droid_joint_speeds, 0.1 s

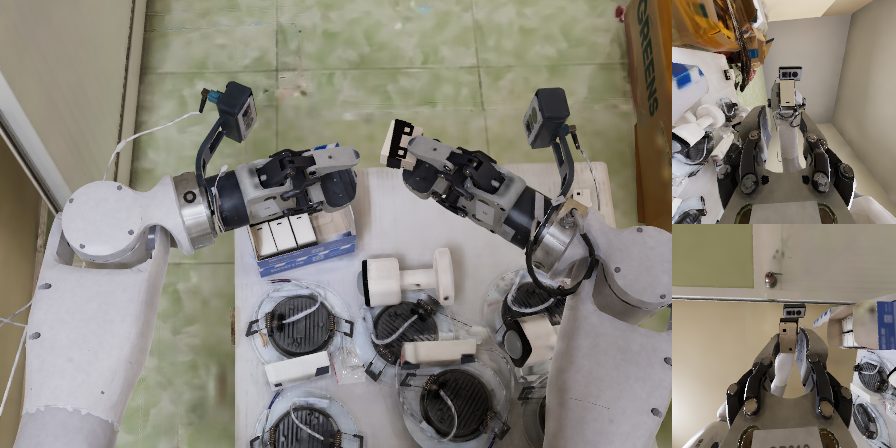R joints -69 -96 112 -70 -15 -3 77, 550 -82 241, 53 85 3, 5 1 -100, 22. L joints 63 -97 -92 -51 5 -14 -69, 536 -16 236, 33 -94 1, -3 0 100, 41. Camera 107 -15 1104, 39 1 -92, 3 -100 0

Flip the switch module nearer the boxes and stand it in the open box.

[0.01, 0.00, -0.01, 0.01, 0.00, 0.00, -0.01, 1.00, 0.00, 0.00, 0.00, 0.00, 0.00, 0.00, 0.00, 0.68]
